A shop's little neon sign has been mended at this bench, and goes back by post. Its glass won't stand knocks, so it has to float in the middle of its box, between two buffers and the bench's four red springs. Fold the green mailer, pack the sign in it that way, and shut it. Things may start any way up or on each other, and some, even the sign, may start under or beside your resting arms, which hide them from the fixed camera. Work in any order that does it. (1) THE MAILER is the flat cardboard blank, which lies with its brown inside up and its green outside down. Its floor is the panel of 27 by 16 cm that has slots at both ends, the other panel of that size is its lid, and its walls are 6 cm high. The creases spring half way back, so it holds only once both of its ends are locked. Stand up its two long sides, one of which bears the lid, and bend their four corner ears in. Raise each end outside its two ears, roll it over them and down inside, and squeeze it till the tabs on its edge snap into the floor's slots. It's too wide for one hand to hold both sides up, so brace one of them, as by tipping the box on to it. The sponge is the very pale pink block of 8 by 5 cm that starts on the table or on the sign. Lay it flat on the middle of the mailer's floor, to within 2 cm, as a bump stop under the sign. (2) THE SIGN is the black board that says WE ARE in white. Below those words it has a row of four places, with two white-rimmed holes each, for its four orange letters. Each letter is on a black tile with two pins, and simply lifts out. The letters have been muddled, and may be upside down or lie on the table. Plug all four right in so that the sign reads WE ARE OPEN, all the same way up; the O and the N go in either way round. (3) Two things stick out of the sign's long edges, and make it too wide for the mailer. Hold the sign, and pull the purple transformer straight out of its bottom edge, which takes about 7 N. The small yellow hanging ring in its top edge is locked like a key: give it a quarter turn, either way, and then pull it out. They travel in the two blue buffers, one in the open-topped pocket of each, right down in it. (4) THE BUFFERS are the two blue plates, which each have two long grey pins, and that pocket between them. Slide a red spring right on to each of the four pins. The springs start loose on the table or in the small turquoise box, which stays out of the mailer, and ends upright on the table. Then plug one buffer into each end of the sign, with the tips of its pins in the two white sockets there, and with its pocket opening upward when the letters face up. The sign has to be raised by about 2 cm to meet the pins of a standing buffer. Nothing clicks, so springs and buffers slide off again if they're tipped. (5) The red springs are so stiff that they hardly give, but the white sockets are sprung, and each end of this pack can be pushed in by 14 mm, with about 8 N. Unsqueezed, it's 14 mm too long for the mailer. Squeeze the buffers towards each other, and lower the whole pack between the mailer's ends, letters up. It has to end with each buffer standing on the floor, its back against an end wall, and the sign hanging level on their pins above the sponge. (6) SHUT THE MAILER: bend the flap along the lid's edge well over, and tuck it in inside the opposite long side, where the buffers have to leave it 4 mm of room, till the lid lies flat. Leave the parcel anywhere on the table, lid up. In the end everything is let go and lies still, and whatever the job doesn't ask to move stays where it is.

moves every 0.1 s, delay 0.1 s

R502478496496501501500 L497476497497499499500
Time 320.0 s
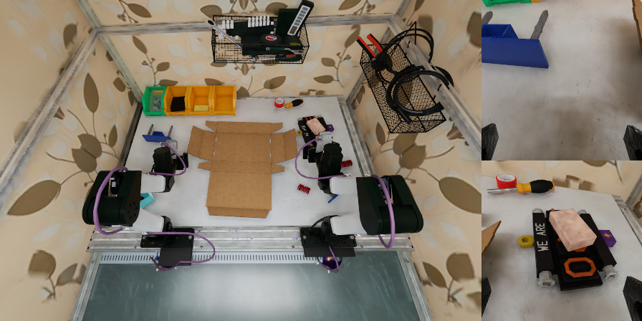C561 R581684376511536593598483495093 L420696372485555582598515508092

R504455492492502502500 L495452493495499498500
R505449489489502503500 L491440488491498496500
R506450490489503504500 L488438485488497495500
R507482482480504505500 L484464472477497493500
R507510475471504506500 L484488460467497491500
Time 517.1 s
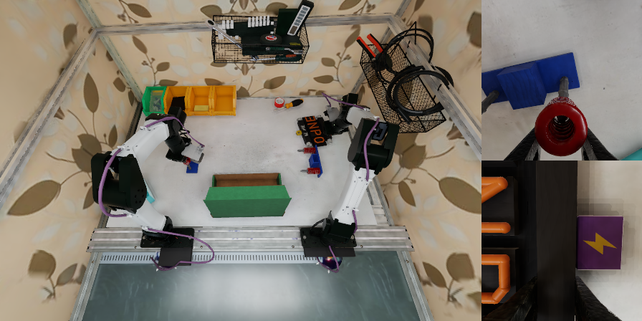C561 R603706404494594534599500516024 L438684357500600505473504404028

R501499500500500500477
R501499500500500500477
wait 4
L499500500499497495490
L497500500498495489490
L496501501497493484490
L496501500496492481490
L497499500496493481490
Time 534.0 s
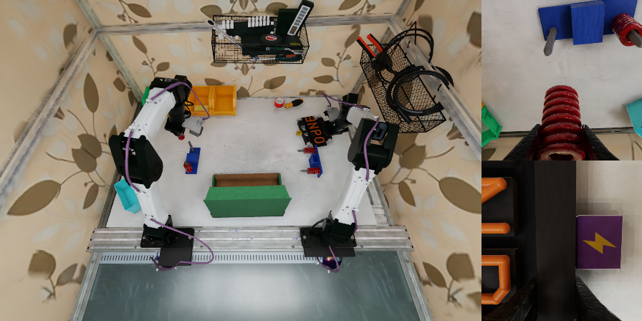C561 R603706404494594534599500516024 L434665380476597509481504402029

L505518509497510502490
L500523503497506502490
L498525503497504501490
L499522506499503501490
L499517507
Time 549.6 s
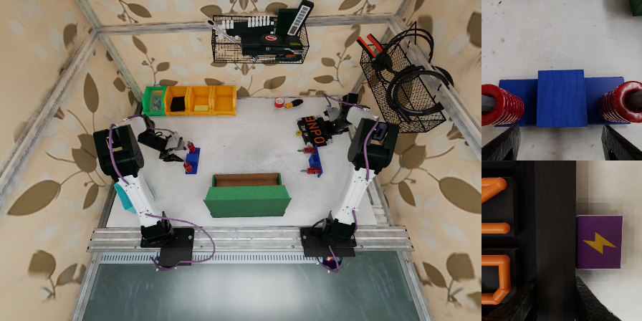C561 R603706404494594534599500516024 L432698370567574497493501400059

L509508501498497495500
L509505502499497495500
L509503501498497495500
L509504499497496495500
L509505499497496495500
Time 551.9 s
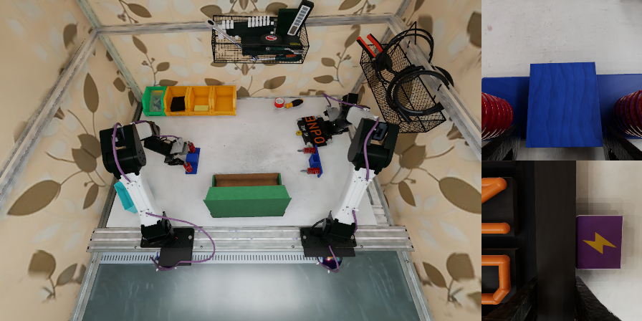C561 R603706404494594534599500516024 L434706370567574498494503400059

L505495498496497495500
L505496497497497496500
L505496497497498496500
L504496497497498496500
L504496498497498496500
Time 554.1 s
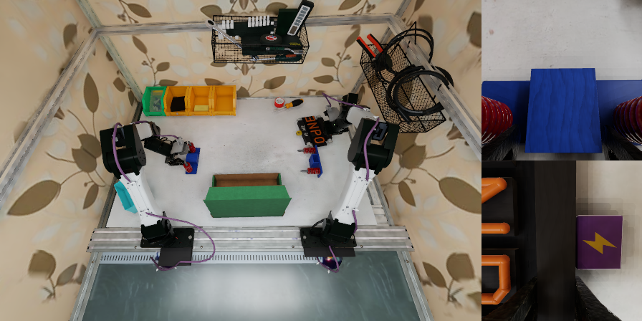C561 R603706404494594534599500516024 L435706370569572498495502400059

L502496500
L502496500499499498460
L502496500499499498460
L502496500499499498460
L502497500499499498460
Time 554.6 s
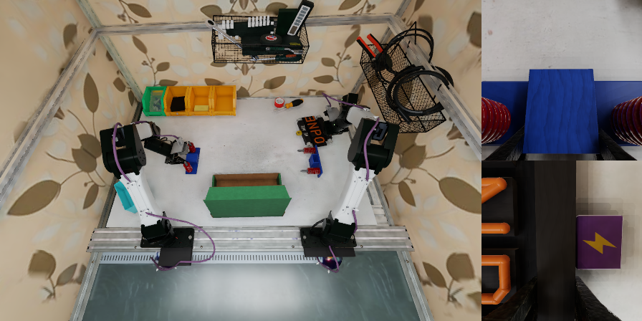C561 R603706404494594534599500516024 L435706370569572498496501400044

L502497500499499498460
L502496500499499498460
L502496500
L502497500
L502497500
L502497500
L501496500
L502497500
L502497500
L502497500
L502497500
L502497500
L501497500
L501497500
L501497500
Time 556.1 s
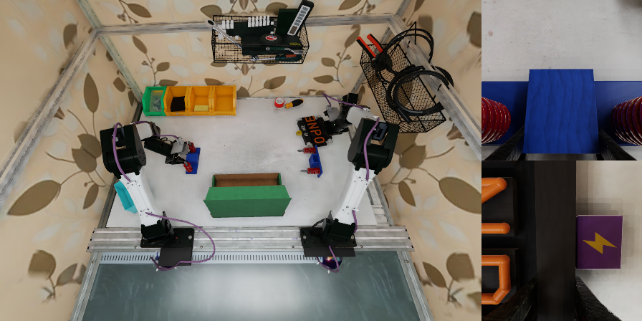C561 R603706404494594534599500516024 L435706370570572498496501400044

L501497500
L501497500
L500474499498500503490
L500452499496501507490
L499449499492503518490
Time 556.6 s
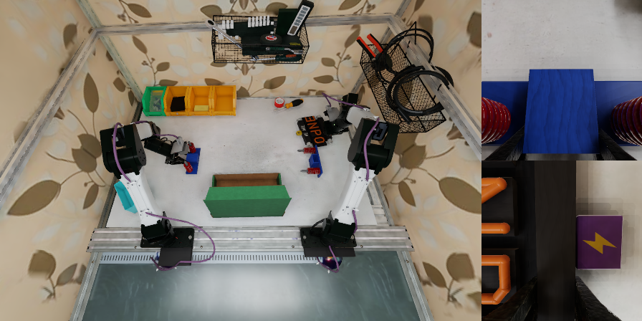C561 R603706404494594534599500516024 L436704369570571496497498400044

L497452498489505528490
L495463492485506540490
L491474486481506548490
L486483484483505556490
L480487484486504560490
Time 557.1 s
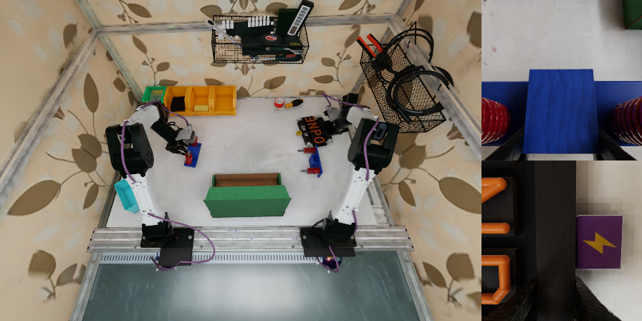C561 R603706404494594534599500516024 L439691371544588481492483402044

L475494486493502564490
L471498488498502565490
L468499493508503565490
L468498499516505564490
L468497502523507563490
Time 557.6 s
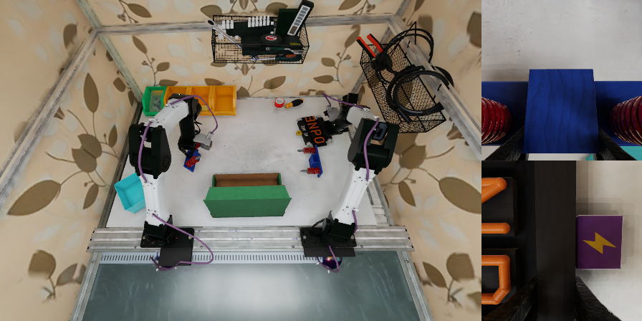C561 R603706404494594534599500516024 L441689366482594473500472404044

L469493508530509562490
L472502518529508546490
L475513525525506532490
L479514527519504519490
L479514525514503515490
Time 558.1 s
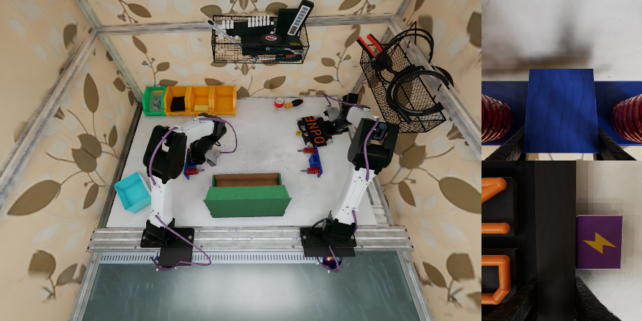C561 R603706404494594534599500516024 L439696362438577490501488401044

L481506519511503512490
L483503515508504510490
L485502512506504509490
L486501511505504508490
L486501510505504508490
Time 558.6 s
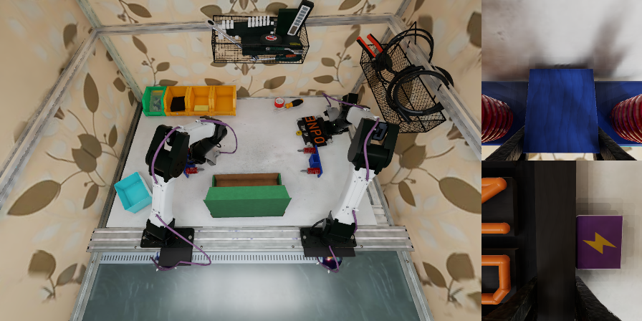C561 R603706404494594534599500516024 L437698365434575495503496400044

L486501510504504508490
L486501510504504508490
L486501510504504507490
L486501510504504507490
L486501510504504507490
L486501510504504508490
L486501510504504507490
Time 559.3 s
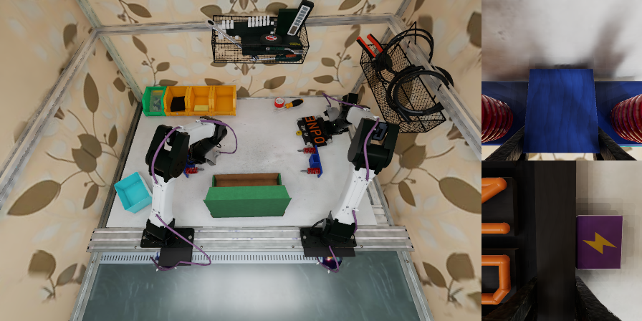C561 R603706404494594534599500516024 L437698365433574496502496400044

L488500509503504507490
L489500508503503506490
L489500508503503506490
L489500508502503506490
L489500507502503506490
L489499507502503506490
L489499507502503506490
L489500507502503506490
L489500507502503506490
L489500507502503506490
L489499507502503506490
R500492500 L489499507502503506514
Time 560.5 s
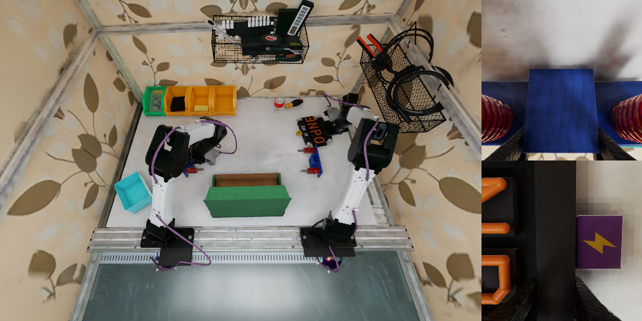C561 R603706404494594534599500516024 L436699366432574497502498400044

R501484500 L490499507502503505512
R501482500 L499482506501502502511
R501480500 L508463507500501498500
R501479502 L518459509498497484500
R501478503 L524460511496493471500
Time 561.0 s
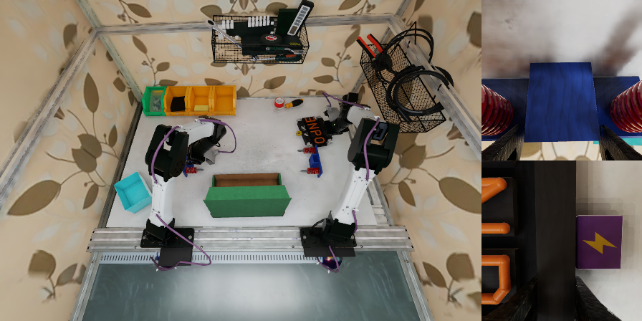C561 R603706403494595531599501516024 L437696367434575496503497400055

R501476504503500499490 L527467507494491460500
R501475505504500499490 L527470504493491454500
R501473506504500499490 L533470503495493450500
R502471507504500499490 L540468504498495447500
R502469507505500499490 L544465506503498445495
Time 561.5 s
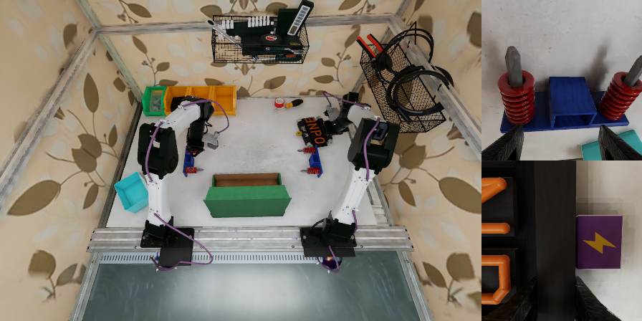C561 R603705402493595529599502516024 L445690371476595482515485402055

R502469507505500499490 L546463509507499444495
R501470505505500499490 L546462513512501443500
R501469505504500499490 L547463515515501443500
R501447506505500499490 L547465515519503443500
R501425506506500499490 L547464518522503444500
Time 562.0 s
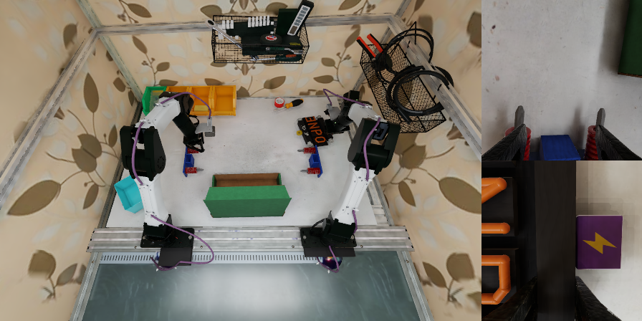C561 R603703402493596528599503516024 L457684372539591482511476403050

R501407505506500498490 L546461520526504444500
R500398501506500499490 L545456523529503443500
R497397494504500499490 L534459520526503457500
R494402487 L523463517522502471500
R477425478499501503490 L513466515519502484500
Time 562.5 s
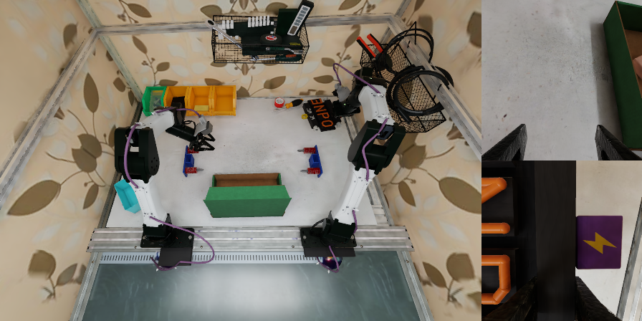C561 R605674407495593536599499516024 L469681374582557493503485401050

R460454470495502507490 L508471510515502490500
R440490462489502512490 L505475506512501494500
R426499458489503514490 L504478504510501495500
R421490459495504515490 L503479503510501496500
R422477464502506515490 L503480503509501496500
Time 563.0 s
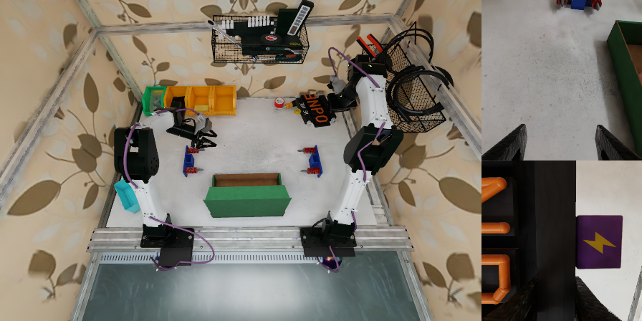C561 R589665398489596527599507515024 L471678376586550497501491400050

R425472473507507516490 L503480503509501497500
R427474478508509516490 L503480503509501497500
R427481480507509516490 L502480503509501497500
R427486479505509517490 L502480503509501497500
R426487479504508517490 L502480503509501497500
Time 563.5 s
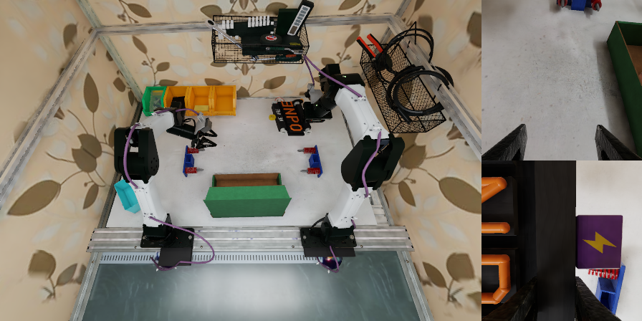C561 R560662385477594526597520511024 L472678376587550497501491400050

R426485479505509518490 L503480503509501497500
R426482480506509518490 L502480503509501497500
R426482480506509518490 L502482502508501497500
R432487483506509518490 L502486502507501497500
R437494487506509517490 L502489502506501498500
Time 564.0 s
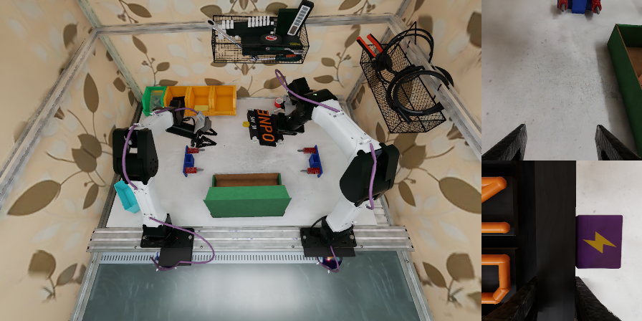C561 R533663373466591525594533506024 L472676376587549498501494400050

R457516495506508514490 L502489502506501498500
R473532503506507511490 L502489502505501498500
R487546511507506509490 L502489502505501498500
R493551516509505508490 L502489502505501498500
R491552520511503508490 L502489502505500498500
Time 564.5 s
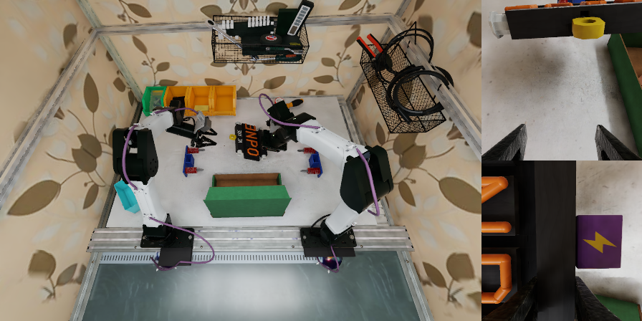C561 R520680365461589523592540500024 L472676377587549498501495400050

R490556523511502507490 L502489502505500498500
R490538523510502506490 L514496502505501498500
R491517522510502506490 L527503501504501498500
R492495521510502506490 L536509500503501498500
R492485521511502507490 L540510501503501498500
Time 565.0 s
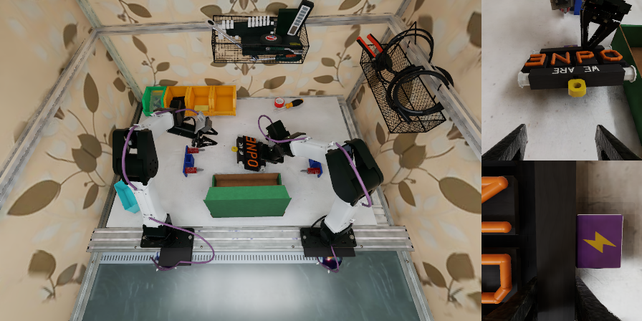C561 R520700365460588525591541499024 L474677377587548499501497400050

R494487517509502505490 L531504504504500499500
R496489514507502504490 L520499508504498499500
R497490512506502504490 L510496508504498500500
R497491511505502504490 L504496507503497500500
R497491511506502504490 L504496504
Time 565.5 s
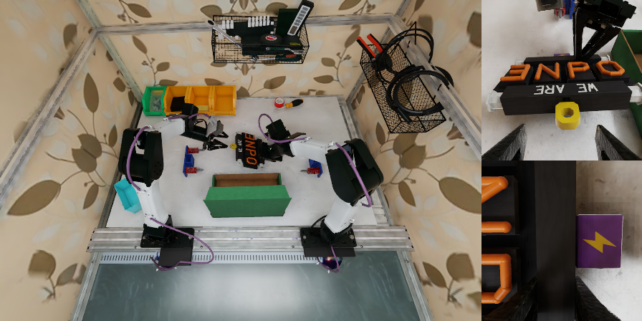C561 R519699368459587528590543500024 L483680376588547498499498400050

R497490511506501504490 L504497503
R497491511506501503490 L503496502
R498491511505501503490 L503495502
R498491510505501503490 L503496502
R497491510505501503490 L503496501
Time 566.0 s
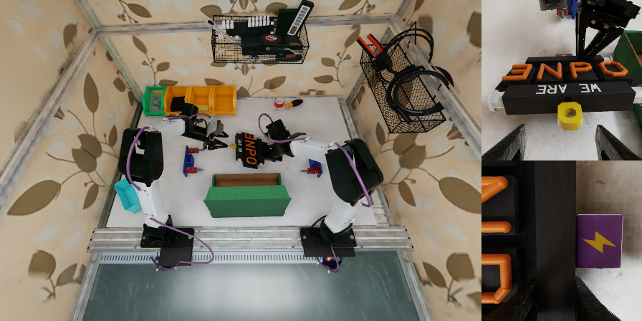C561 R519699368458586529590543500024 L484680377588547499500497400050

R497491510505501503490 L503496501
R497491510505501503490 L503496501
R497491510505501503490 L503496501
R497491510505501503490 L503496501
R498491510505501503490 L502496502
R498492509505501503490 L501497502
R499493507503501502490
R499495504502501502490
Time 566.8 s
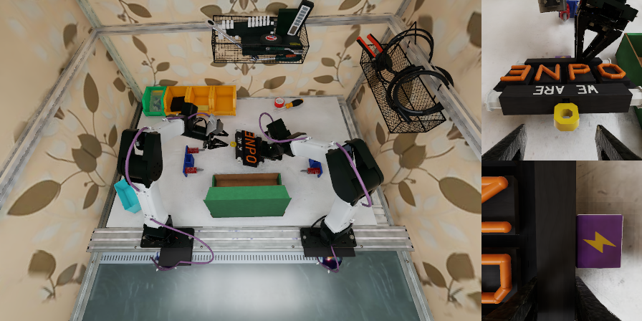C561 R519698370457585531590545501024 L484679377589546500500499400050

R499496502 L500502501
R499496502 L500502501
R499496502 L500502500
R499496502
R499496502
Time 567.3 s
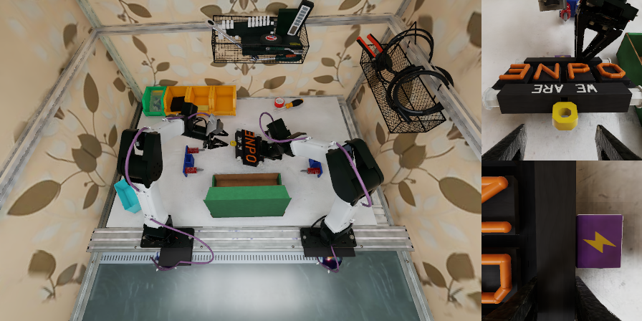C561 R519697370457585532589545501024 L484679377589546500501499400050

R499496501
R499497500
R499497500
R500497500
R500497500
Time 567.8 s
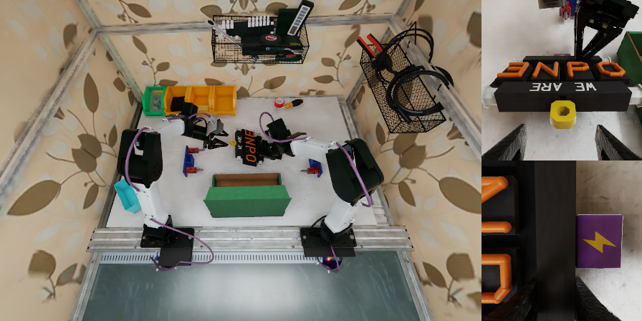C561 R518697370457584532589545501024 L484679377588547501501499400050

R500497500
R500497500
R500497500
R499497500
R499497500
R499497500 L506504500
R499497500 L510507500500500499500
R499497500 L513509500
R499497500 L510507502
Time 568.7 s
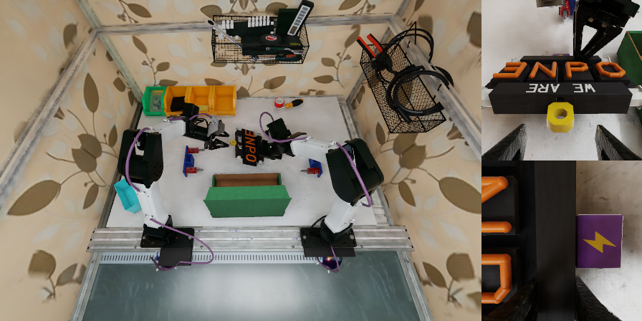C561 R519697370457584532589545501024 L485680376588547500501499400050

R499498499 L508507504500498499500
R500497500 L506508504
R500498500 L507510503
R500498500 L508508503500499499500
R499498500 L508508504
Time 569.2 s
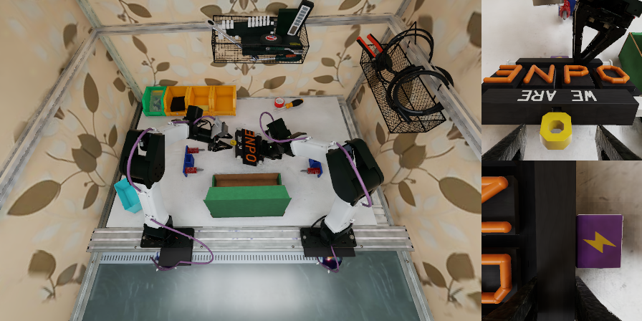C561 R518697370457584532589546501024 L489682376589546501501499400050

R500498500 L507509504500499498500
R500498500 L504509503
R500498500 L502508503
R500498500 L501507503
R500498500 L501507502
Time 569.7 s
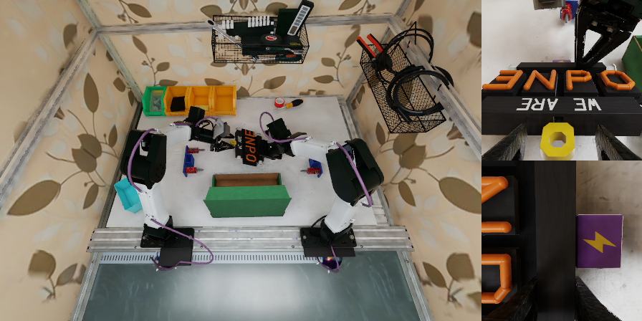C561 R518697370457584532589546501024 L490682377589545502502500400050

R500498500 L500507502
L500508501
L500508501
L500508501
L500508501
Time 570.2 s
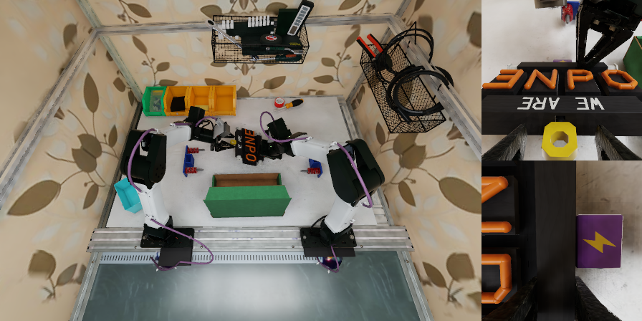C561 R518696371456584533589546501024 L491682377589545503502501400050

L500508501
L500508501
L500508501
L500508501
L500508500
L500508500
L500508500
L500508500
L500508500
L500507500
L500505500
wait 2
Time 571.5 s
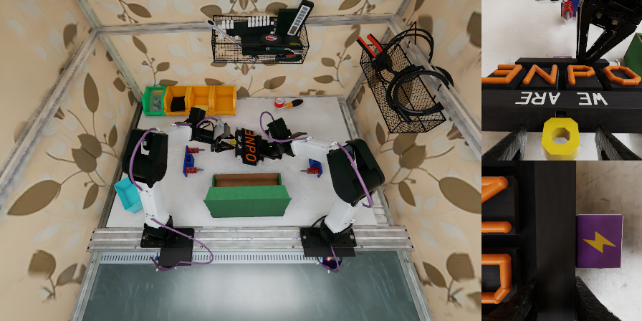C561 R518696371456584533589546501024 L491684377589545502502499400050

hold
L500499500500500500495
L500499500500500500495
L500499500500500500490
L500499500500500500490
L500499500500500500490
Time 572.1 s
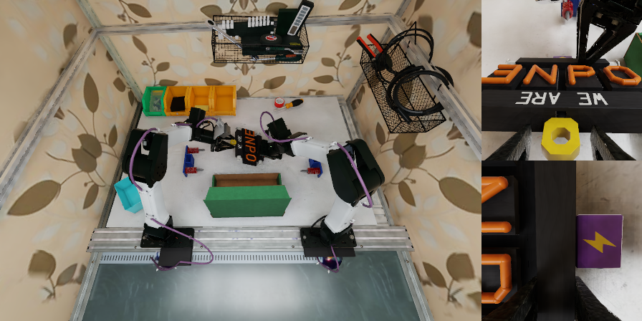C561 R518696371456584533589546501024 L491684377589545502502499400041

L500499500500500500490
L500499500500500500490
L500499500500500500490
L500499500500500500490
L500499500500500500490
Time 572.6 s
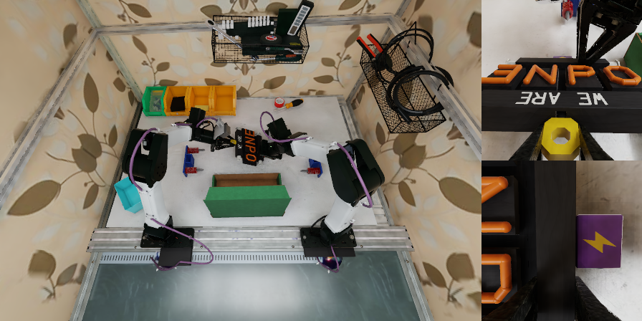C561 R518696370456584533589546501024 L491684377589545502502499400024

L500499500500500500490
L500499500500500500495
L500499500500500500495
L500500500500500500495
L500500500500500500505
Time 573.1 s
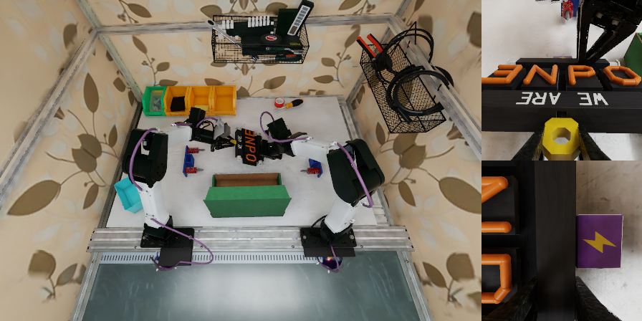C561 R518697370456584533589546501024 L491684377589545502502499400022

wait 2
L500499500493496500500
L500499500485493499500
L500498500479489499500
L500498500476488499500
L500498500474487499500
L500497500473487499500
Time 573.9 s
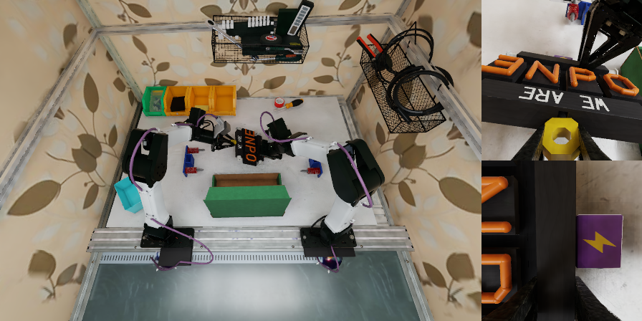C561 R519697371456584533589546501024 L491684377589545502511482402022

L500497500473486499500
L500497500473486499500
L500496500472486499500
L500496500473486499500
L500496500473486499500
